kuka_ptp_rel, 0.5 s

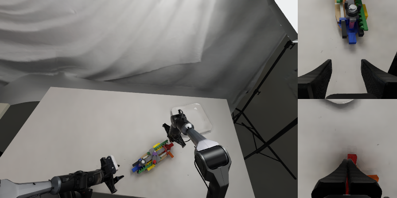R joints 22 112 -76 2 59 67, 338 -161 64, -1 -1 -100, -73 -69 1, 0. L joints -55 65 -10 30 0 -29, 136 108 75, 38 -54 -75, -83 -55 -3, 50. Camera -70 -37 919, 64 3 -77, 9 -100 3

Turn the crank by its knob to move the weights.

R: PTP_REL {A1 -1.33, A2 -0.12, A3 2.16, A4 0.57, A5 -2.12, A6 2.75}
L: GRIP(49.7)
